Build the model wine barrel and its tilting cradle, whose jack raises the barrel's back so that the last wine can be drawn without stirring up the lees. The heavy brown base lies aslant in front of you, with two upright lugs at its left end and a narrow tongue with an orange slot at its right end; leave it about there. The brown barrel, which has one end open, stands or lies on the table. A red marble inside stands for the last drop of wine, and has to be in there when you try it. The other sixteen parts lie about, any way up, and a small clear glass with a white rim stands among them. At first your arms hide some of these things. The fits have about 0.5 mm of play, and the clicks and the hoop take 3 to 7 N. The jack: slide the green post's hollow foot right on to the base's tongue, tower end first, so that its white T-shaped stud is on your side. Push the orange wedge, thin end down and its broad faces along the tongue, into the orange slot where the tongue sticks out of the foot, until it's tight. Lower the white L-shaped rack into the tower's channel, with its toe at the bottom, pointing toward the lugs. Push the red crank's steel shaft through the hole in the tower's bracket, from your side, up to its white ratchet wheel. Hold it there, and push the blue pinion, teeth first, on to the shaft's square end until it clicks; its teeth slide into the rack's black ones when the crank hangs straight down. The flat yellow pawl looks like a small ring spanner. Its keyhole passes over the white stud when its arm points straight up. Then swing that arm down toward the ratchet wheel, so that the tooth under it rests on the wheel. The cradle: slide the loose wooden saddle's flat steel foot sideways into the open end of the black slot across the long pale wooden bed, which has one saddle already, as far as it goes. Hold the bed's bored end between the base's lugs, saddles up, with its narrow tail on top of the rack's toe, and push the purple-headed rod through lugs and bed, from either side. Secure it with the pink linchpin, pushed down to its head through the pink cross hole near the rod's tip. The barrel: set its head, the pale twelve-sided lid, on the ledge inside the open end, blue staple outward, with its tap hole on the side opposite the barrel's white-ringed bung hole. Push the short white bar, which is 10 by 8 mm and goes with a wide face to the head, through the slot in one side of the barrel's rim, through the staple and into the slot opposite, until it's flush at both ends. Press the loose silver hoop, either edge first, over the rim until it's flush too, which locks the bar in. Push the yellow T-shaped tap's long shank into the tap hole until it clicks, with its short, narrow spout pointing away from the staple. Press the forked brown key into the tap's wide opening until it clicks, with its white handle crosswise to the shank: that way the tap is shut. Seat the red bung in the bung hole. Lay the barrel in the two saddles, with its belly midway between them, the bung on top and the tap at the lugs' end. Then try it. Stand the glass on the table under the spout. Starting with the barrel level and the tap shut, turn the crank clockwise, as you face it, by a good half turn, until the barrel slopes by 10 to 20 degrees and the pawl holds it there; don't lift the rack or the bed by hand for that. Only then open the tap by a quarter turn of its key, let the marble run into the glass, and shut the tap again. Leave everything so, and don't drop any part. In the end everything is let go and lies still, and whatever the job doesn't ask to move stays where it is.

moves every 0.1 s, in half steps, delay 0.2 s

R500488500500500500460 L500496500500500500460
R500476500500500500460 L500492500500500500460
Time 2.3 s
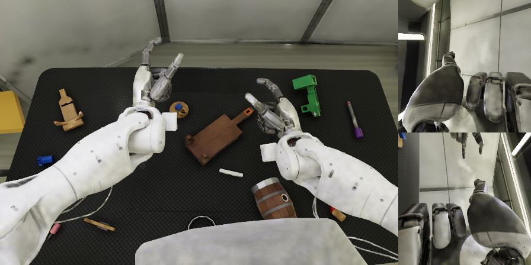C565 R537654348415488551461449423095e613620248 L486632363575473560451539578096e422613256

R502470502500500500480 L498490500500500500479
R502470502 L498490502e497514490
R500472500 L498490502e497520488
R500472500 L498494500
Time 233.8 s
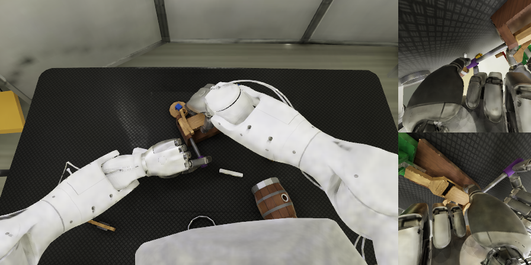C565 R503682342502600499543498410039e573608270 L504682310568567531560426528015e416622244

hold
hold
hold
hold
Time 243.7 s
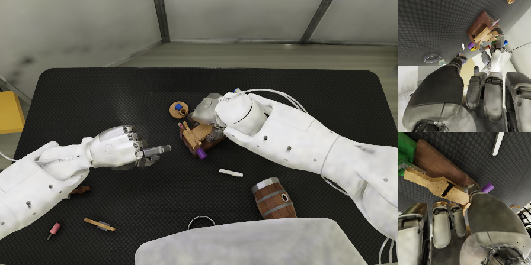C565 R506682334501600501555500417038e584606269 L478661309568566531559425529031e400605235

R505502488500496500490
R505502488500494500490
R505502490
R505502492498496500490
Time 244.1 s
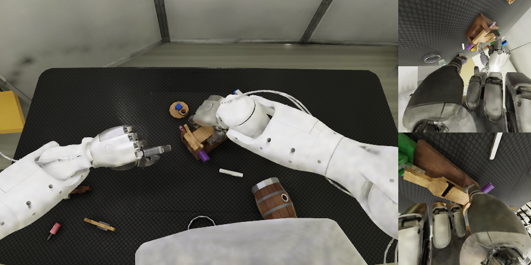C565 R507682332501600501558500419038e586606269 L478661309568566531559425529031e400605235

R503502490
R503502490500496500490
R503502490
R505502490498496500490
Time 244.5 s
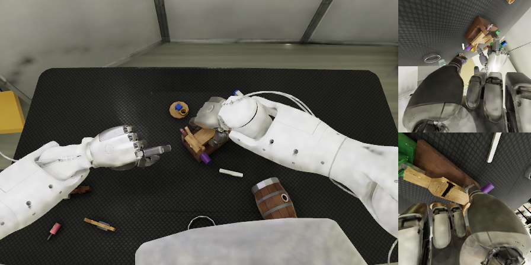C565 R508682330500600501560500420038e587605268 L478661309568566531559425529031e400605235

R505502490
R503502490498496500490
R503502490500494500490
R503502490
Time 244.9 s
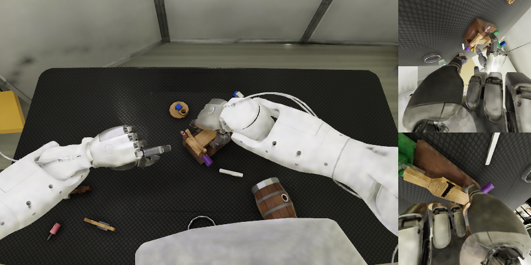C565 R509682329500600501562500421038e588605268 L478661309568566531559425529031e400605235

R503502494
R500502496
R500502496
hold
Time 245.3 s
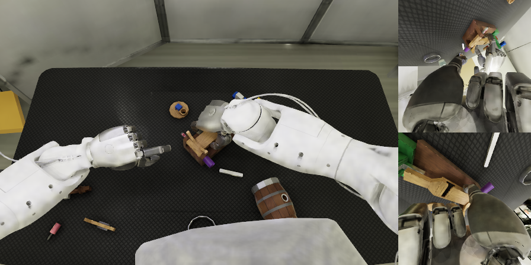C565 R509682328500600501564501423038e589605268 L478661309568566531559425529031e400605235

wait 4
R500502498498500500514
R500502500498500500507
R502502500498500500515
R502500500500500500509
R502498502500500500505
R502496504
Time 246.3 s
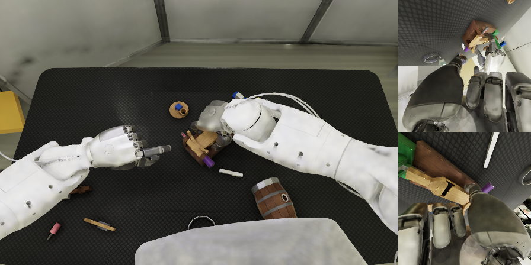C565 R509682328501600500564500423046e589605268 L478661309568566531559425529031e400605235

R502486502
R500478502
R502466504502500500507
R502456502502500500507
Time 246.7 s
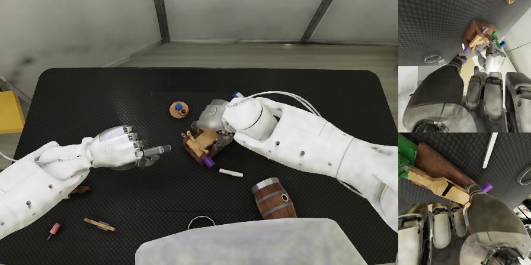C565 R510680328501600500564499423048e590604268 L478661309568566531559425529031e400605235

R502424504
R500398504
R500434504
R500482502
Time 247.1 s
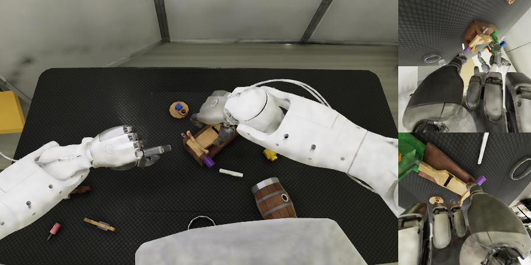C565 R510668328501600500564499423054e593599268 L478661309568566531559425529031e400605235

hold
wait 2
L492500499496496500500e496496498
L468500501490486499500e487482485
L434500502482472498500e475466470
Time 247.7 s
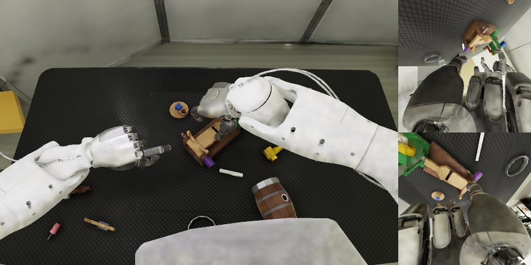C565 R510663328501600500564500423054e594596268 L478661309568566531559425529031e400605235

L400502499472456498500e466450451
L368506492464440497500e462440430
L341514478460426495500e464438412
L323524458457414490500e471440397
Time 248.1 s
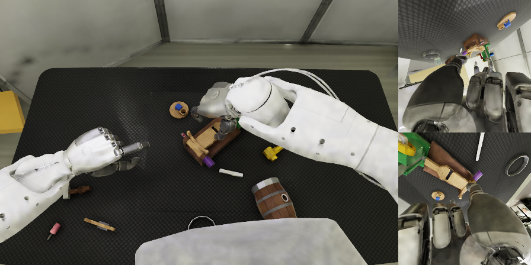C565 R510663328501600500564500423054e594596268 L461661309561571536547432556031e395597226

L317534434455406484500e482448386
L324546404454404480500e492458381
L346556378454404476500e505472376
L377558365456404470500e515488373
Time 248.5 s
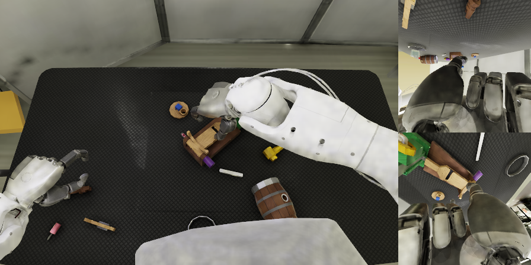C565 R510663328501600500564500423054e594596268 L425668298542580544492455589031e390585204

L420562364461416468500e524498392
L458556382468434471500e523504416
L484544406478452478500e522506438
L495526445487472487500e515506463
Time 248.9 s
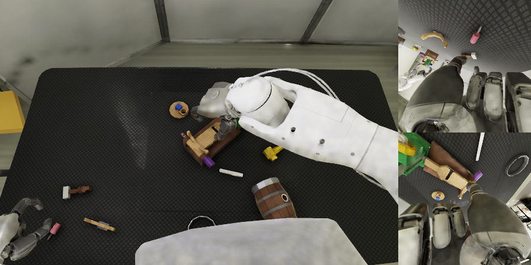C565 R510663328501600500564500423054e594596268 L403681270532586541432491572031e392582182

L498510480494488495500e505502486
hold
hold
hold
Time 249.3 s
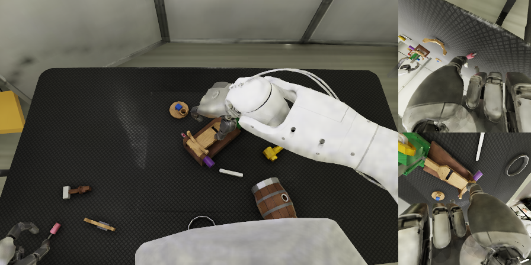C565 R510663328501600500564500423054e594596268 L401685260532586539419503559031e395583174

hold
L503510506
L509520511
L511522513
L509522513500498498500e483504551
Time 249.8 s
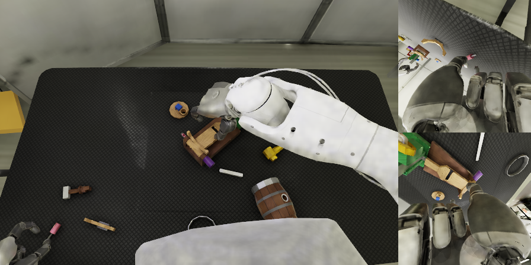C565 R510663328501600500564500423054e594596268 L401686261531587539419503559031e394583175

L509520513500498498494e486502549
L511518509500502500494
L505512508
L503508506
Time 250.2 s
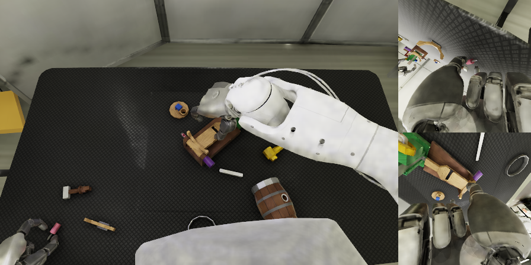C565 R510663328501600500564500423054e594596268 L404691263532586539419503558030e391585185

L503504506500500500490
L504500504500498500490
L502500504500498500489e503508492
L502502504500500500494e503508490
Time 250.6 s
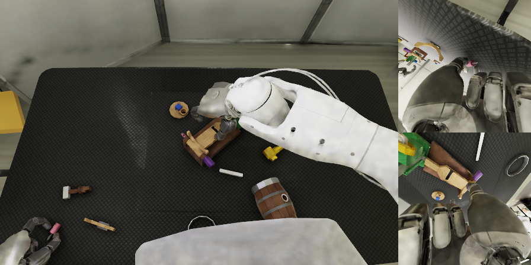C565 R510663328501600500564500423054e594596268 L405693265532586540419503559019e391586188

L500502502500500500488
L502500500500500500490
L502500498500500500491
L500500498500500500491
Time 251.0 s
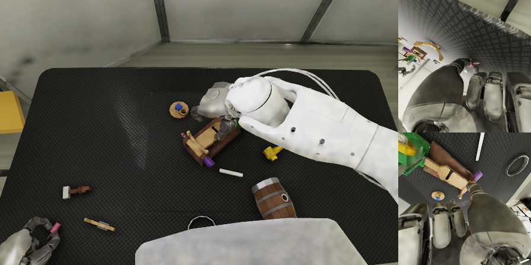C565 R510663328501600500564500423054e594596268 L405693265531586540419503558011e391587187

L500490498500500500491
L500480500
L498442498
L498404498
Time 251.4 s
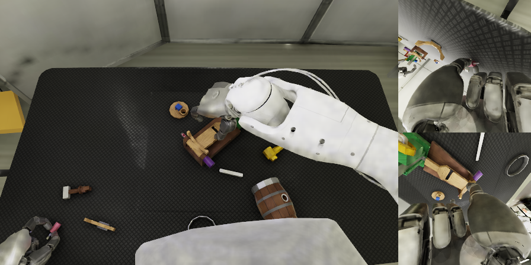C565 R510663328501600500564500423054e594596268 L405691265532586540419502559011e392586184

L494392495
L496392496e535438441
L496438496e516454477
L498488496
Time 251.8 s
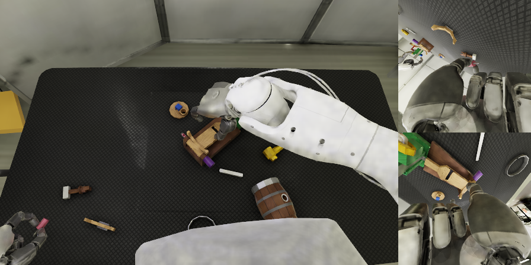C565 R510663328501600500564500423054e594596268 L405671266532586540419503559011e397580169

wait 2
Re500500500
R496496496498500504500e502498500
R495492492495502510500e506496499
R493490489493506513500e510494497
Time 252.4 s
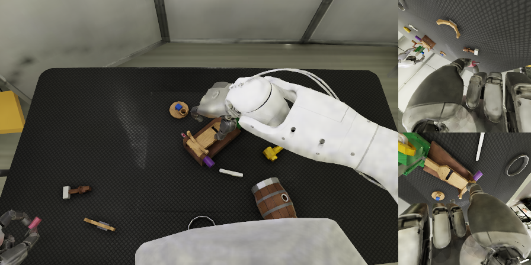C565 R510663328501600500564500423054e594596268 L405667265531586540419503558011e399575167

R491486487490508517500e514494495
R489480485488508521500e517492493
R489476483488512523500e521490492
R489472483486516525500e523488490
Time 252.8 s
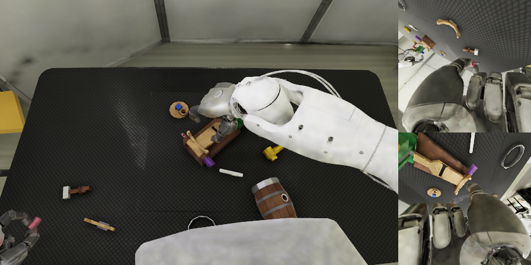C565 R508660326491599495561502421054e596595267 L405667265531586540419503558011e399575167

R491468483483518529500e525488488
R491464485481520530500e527488486
R495462488481522530500e527488486
R499460490479526530500e529486485
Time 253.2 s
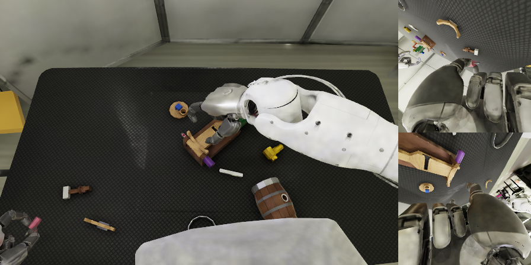C565 R505653321467593485549503413054e602592265 L405667265531586540419503558011e399575167

R505458492475530532500e530486483
R508458497475532532500e532486481
R514460499473534530500e530488479
R518464502471536528500e530488479
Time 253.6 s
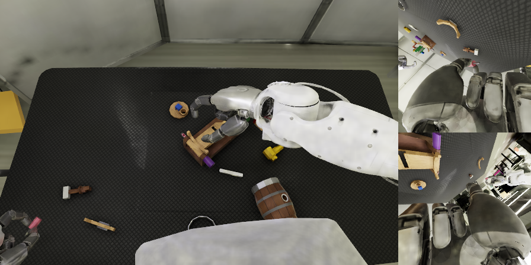C565 R505644319442579479530497405054e608589262 L405667265531586540419503558011e399575167

R524468504469538527500e530488479
R528472506467538527500e528488476
R532478507468538525500e528490476
R534484505466538521500e526490476
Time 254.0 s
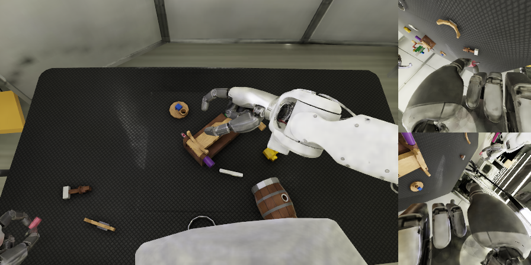C565 R509636320421559483506479402054e614587257 L405667265531586540419503558011e399575167

R536490503464536519500e524490476
R536494499466536517500e524492476
R536500497467534515500e522494476
R535504495467530515500e520494478
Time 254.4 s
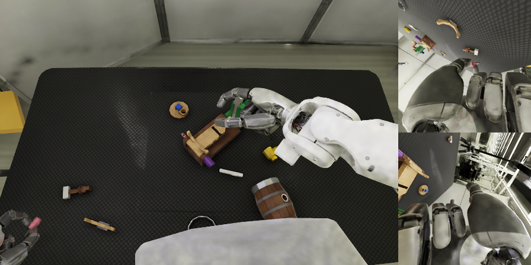C565 R516633320410542493484453413054e620585252 L405667265531586540419503558011e399575167

R533508493469528513500e518494479
R529510490473526510500e516496481
R525508488475522508500e514498483
R521508488477518508500e511498485
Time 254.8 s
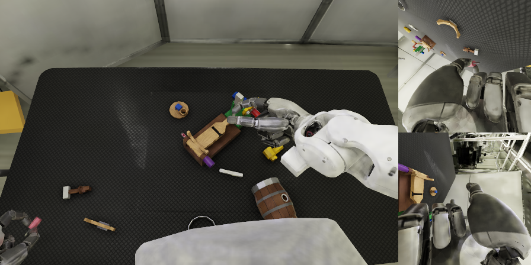C565 R522634319406533504474434430054e623583248 L405667265531586540419503558011e399575167

R517508491483514507500e509498489
R511506493488510503500e505498492
R507504495492504501500e502500496
R502500498e502500498
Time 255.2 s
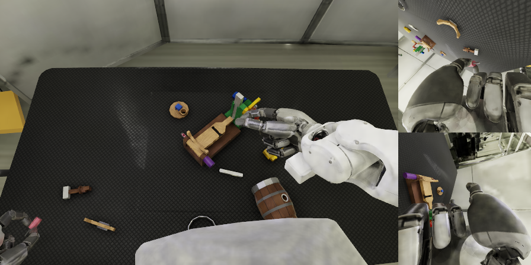C565 R527636317405529513469421447054e626583245 L405667265531586540419503558011e399575167

hold
hold
hold
hold
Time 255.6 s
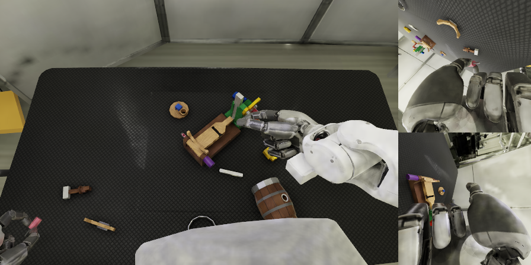C565 R527636316405529513468420449054e626583244 L405667265531586540419503558011e399575167

L504500504e498500504
L512498521500506498491e488502519
L524496544502510496491e478504540
L543494564505516492491e470508562
L561492582507520491491e467514579
L582490594507522487491e468520594
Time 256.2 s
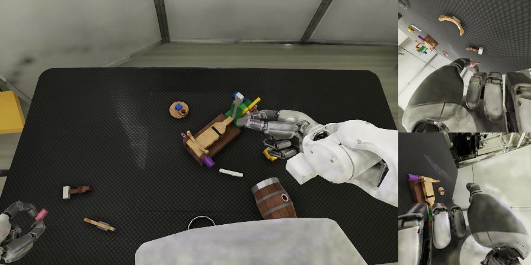C565 R527636316405529513469420449054e626583244 L408666270534585539421504562011e397575171

L606488602508524483491e472526608
L631486604508526479491e480534619
L654482600508526473491e491544624
L673474591507526468491e503550623
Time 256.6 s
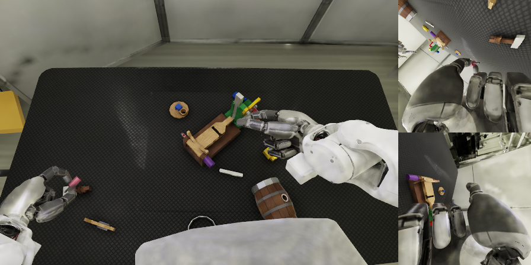C565 R527636316405529513469420449054e626583244 L428664292551578536434508575011e390580194

L686470577505526466491e518556620
L691458563505524462491e530556615
L689452547502522460491e539558604
L680450532499520462491e546558592
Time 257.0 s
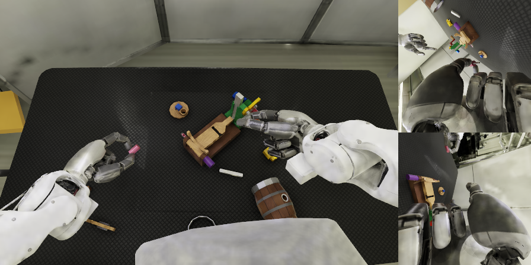C565 R527636316405529513469420449054e626583244 L465658311574561528452518586011e392591219

L663448518497516464491e551554579
L640448508497512468491e549546563
L612454502496510474491e544538548
L580464499498508480491e533528533
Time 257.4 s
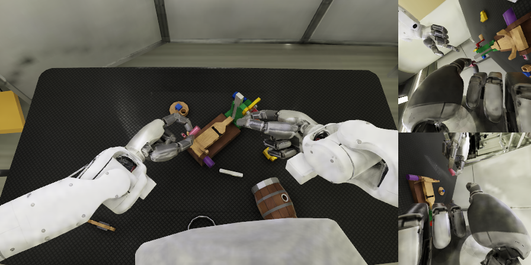C565 R527636316405529513469420449054e626583244 L501647317591538517471530591011e401602237

L546478500499504488491e521516518
L516492499e507506507
hold
hold
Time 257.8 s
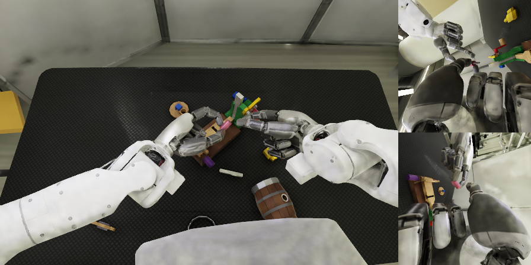C565 R527636316405529513469420449054e626583244 L516640317596527512479534592011e407607244

hold
hold
R492504501502502500475
R486506501502504500475
R490502501502502500490
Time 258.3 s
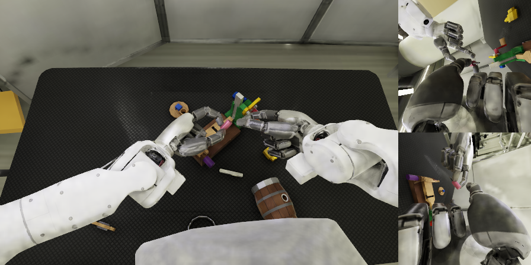C565 R527636316405529513468420449048e626583244 L516640317596527512479534592011e407607244

R492502501
R490502501502502498500
R490502501e489488511
R490502501502502500500e489486511
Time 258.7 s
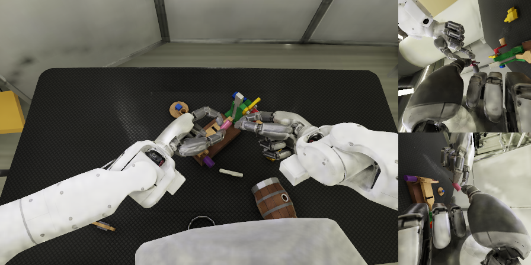C565 R525637317405529515467421448029e625583246 L516640317596527512479534592011e407607244

R490502503
R490502501502500500500
R494502501502502498500
R494502503
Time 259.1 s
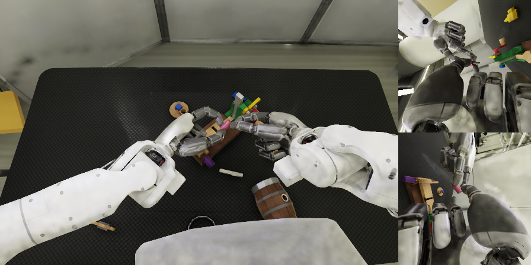C565 R523638317406529516467421448029e623582248 L516640317596527512479534592011e407607244

R492502503
R494502501
R494500501
R494500503
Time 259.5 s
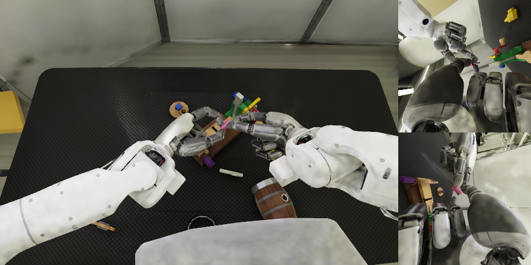C565 R521638317406530517466422448029e622582250 L516640317596527512479534592011e407607244

R496500504
R496502502502500500494
R494502501502500500494
R496500502
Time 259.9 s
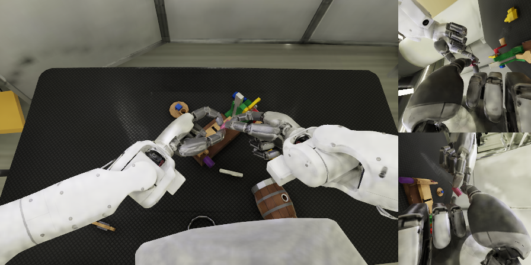C565 R520639317406530517466422448029e621582250 L516640317596527512479534592011e407607244

R498500504500500500494
R500500504500500500494
R498500504500500500491
R498500504500500500494
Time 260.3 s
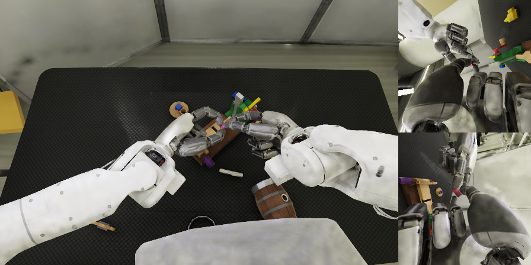C565 R519639318406530517466422447021e620582251 L516640317596527512479534592011e407607244

R498498500500500500488
R500498500500500500490
R500498500500500500491
R500500500500500500491
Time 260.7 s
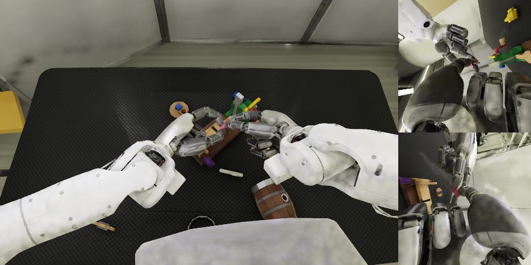C565 R519639318406529517466422447012e620582252 L516640317596527512479534592011e407607244

R500500500500500500491
hold
L500502502500500500514
L500502502500500500508
L498502500500500500511
L496502498500500500507
L496502498500500500505
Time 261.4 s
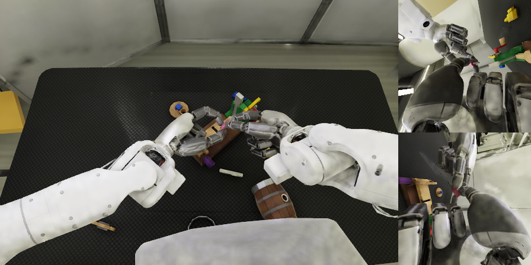C565 R519639318406530517466422447012e620582252 L515641317596526512479534592017e407608244

L496502498
L486498497
L476496496
L472494498500500500507
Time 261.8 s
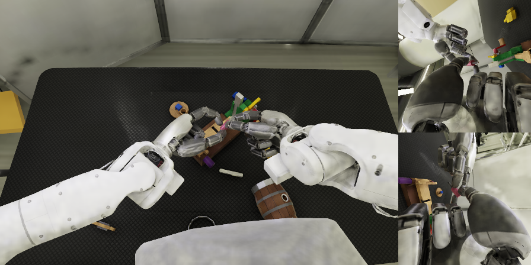C565 R519639318406530517466422447012e620582252 L514641316596527512479534592021e406607243

L472494498500500500507
L472494498
L474494498
L486496499
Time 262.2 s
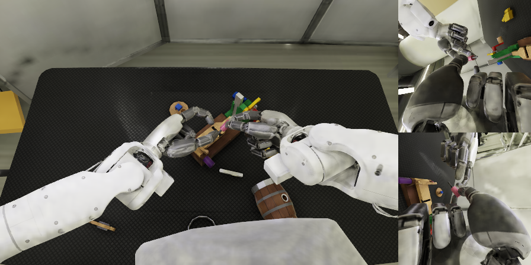C565 R519639318406530517466422447012e620582252 L510640316596527512479534592027e404605240

L496452500
L500406500
L498436502
L498484502
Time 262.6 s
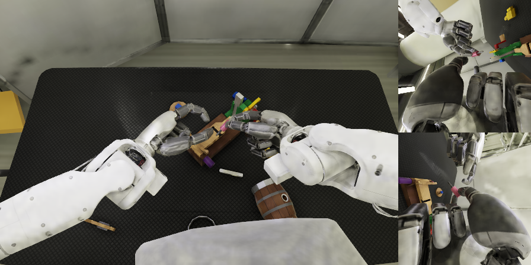C565 R519639318406530517466422447012e620582252 L507635315596527512479535591027e401603238

hold
hold
L494528499494502503500e500498500
L480574496483506513500e500492502
L476580494481506514500e500490502
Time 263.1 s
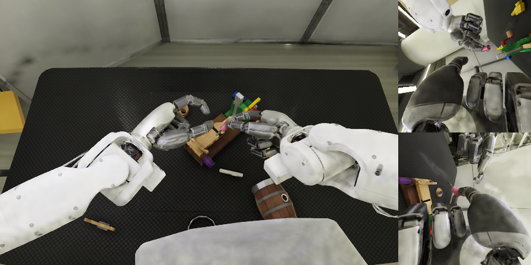C565 R519639318406530517466422447012e620582252 L506628315596527511479535591027e400600237

L486538497491502507500e500494502
L496506500
hold
hold
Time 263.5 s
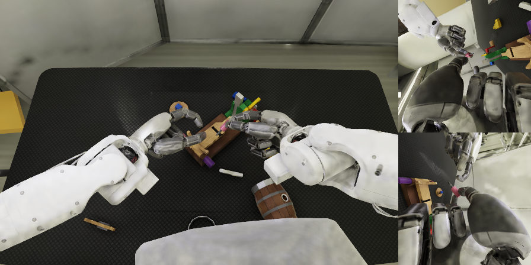C565 R519639318406530517466422447012e620582252 L503640314594535506479542588027e400598238

hold
R494500497499502506491e502508500
R484502495494510520491e502526500
R481506492489520533491e504546498
R485510493489524535491e505554494
R494514495489524529491e505550492
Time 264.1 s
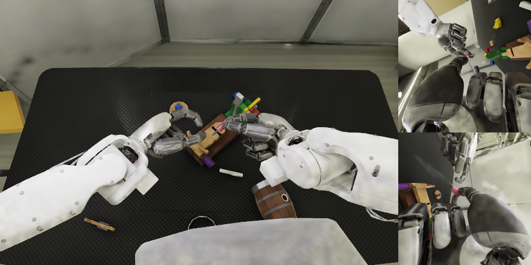C565 R516638318404520522472417451012e620586251 L503640315594534506479542588027e400598238

R500512498492518519491e503534494
R502506498497508508491e502514496
hold
hold
